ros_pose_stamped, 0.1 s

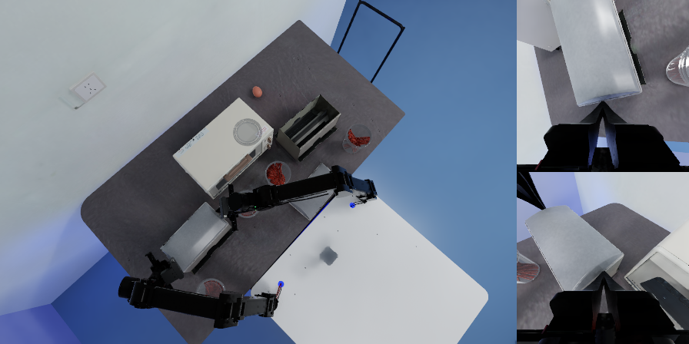R 375 191 168, 49 59 -64, 77 -64 1, 0. L 368 448 177, 29 -37 -88, -88 27 -40, 0. Camera 154 203 1314, 18 -19 -96, -72 -69 0
right_pose: {position: {x: 0.3747, y: 0.1915, z: 0.1678}, orientation: {x: -0.819, y: -0.388, z: -0.384, w: 0.175}}
right_gripper: {position: 0.0000}
left_pose: {position: {x: 0.3680, y: 0.4479, z: 0.1765}, orientation: {x: -0.555, y: 0.796, z: -0.241, w: 0.016}}
left_gripper: {position: 0.0000}

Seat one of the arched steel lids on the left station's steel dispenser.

right_pose: {position: {x: 0.3745, y: 0.1954, z: 0.1728}, orientation: {x: -0.815, y: -0.389, z: -0.389, w: 0.184}}
left_pose: {position: {x: 0.3694, y: 0.4468, z: 0.1757}, orientation: {x: -0.555, y: 0.796, z: -0.242, w: 0.017}}
